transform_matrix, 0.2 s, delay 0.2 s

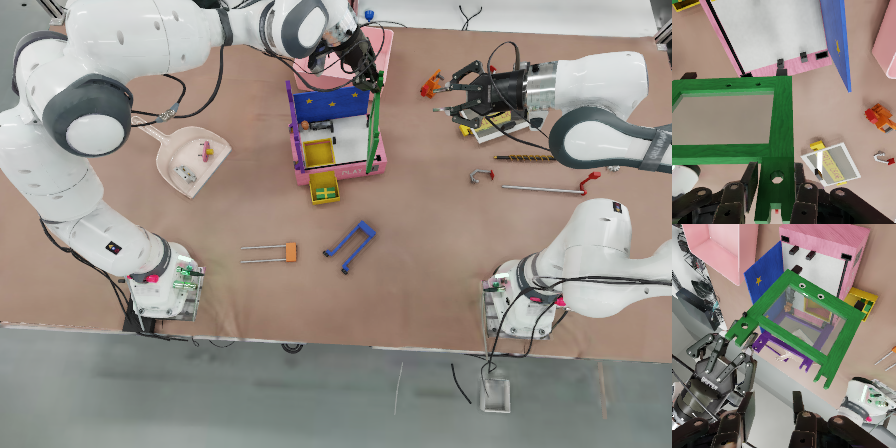R 321 -196 426, 21 83 -51, -82 -14 -56, 32. L 438 -63 338, -3 -52 -85, 100 -6 0, 30. Camera -207 10 1090, 32 1 -95, 5 -100 1
right matrix: 0.537 -0.817 0.208 0.321 -0.535 -0.140 0.833 -0.196 -0.652 -0.559 -0.513 0.426; gripper: 0.032
left matrix: 0.048 0.998 -0.028 0.438 0.850 -0.056 -0.524 -0.063 -0.524 0.001 -0.852 0.338; gripper: 0.030

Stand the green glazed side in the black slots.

right matrix: 0.537 -0.818 0.207 0.321 -0.536 -0.141 0.832 -0.196 -0.651 -0.558 -0.514 0.426
left matrix: -0.128 0.989 0.069 0.501 0.826 0.145 -0.545 -0.065 -0.549 -0.013 -0.836 0.323; gripper: 0.000
